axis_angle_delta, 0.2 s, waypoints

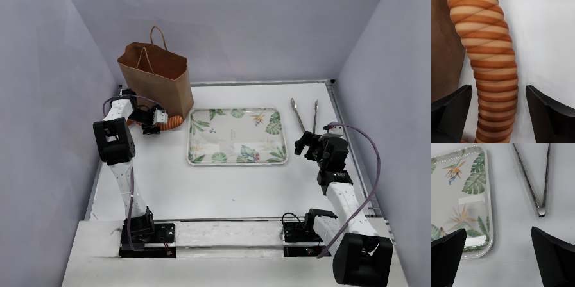R 306 -316 144, 91 2 -41, -8 -97 -22, 83. L 485 314 35, 20 -63 -75, -95 4 -29, 70. Camera -162 32 969, 50 1 -87, -1 -100 -2

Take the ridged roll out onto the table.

right position: 0.0 0.0 0.0
left position: 0.1 0.1 -0.3; rotation: 0.85 -0.33 0.42 0.7; gripper: 4.9
